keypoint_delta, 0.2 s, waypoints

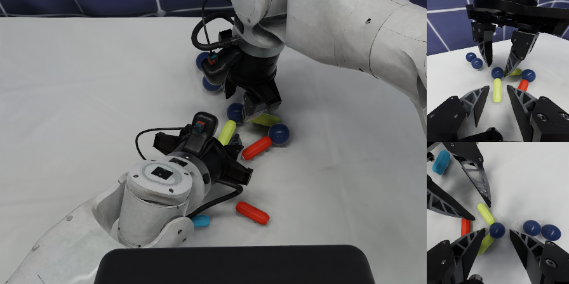R 27 810 492, -18 98 -10, -49 0 87, 46. L -1 815 434, 35 60 72, 90 0 -43, 34. Camera 854, -2 89 46, 100 2 0

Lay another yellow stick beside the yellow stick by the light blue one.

R498509499503500496498500504 L502510506496499503504499499
